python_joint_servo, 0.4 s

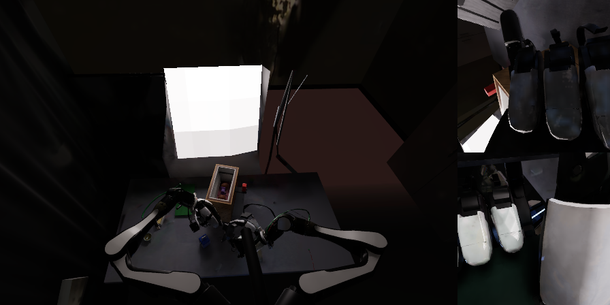R joints -11 -46 27 -137 52 -59, 245 39 234, 62 66 -42, 77 -40 50, 61, tips 15 113 76, 16 27 82, 19 75 9, 38 72 0, 53 70 -9. L joints 8 -48 59 -34 59 22, 281 112 230, -45 -89 1, 44 -23 -87, 51, tips 27 -112 71, 28 -35 74, 21 -77 4, 37 -74 -6, 52 -73 -17. Camera -126 69 1165, 67 -1 -74, 0 -100 1
right.servo_j([-0.191, -0.806, 0.471, -2.397, 0.909, -1.034])
right.gripper.move(0.061)
right.move_thumb(0.015, 0.113, 0.076)
right.move_index(0.016, 0.027, 0.082)
right.move_middle(0.019, 0.075, 0.009)
right.move_ring(0.038, 0.072, 0.000)
right.move_little(0.053, 0.070, -0.009)
left.servo_j([0.132, -0.830, 1.038, -0.593, 1.033, 0.378])
left.gripper.move(0.051)
left.move_thumb(0.027, -0.112, 0.071)
left.move_index(0.028, -0.035, 0.074)
left.move_middle(0.021, -0.077, 0.004)
left.move_ring(0.037, -0.074, -0.006)
left.move_little(0.052, -0.073, -0.017)

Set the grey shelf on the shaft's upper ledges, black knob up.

right.servo_j([-0.191, -0.806, 0.471, -2.400, 0.911, -1.034])
right.gripper.move(0.017)
left.servo_j([0.101, -0.834, 0.917, -0.507, 0.979, 0.245])
left.gripper.move(0.048)
left.move_thumb(0.027, -0.113, 0.071)
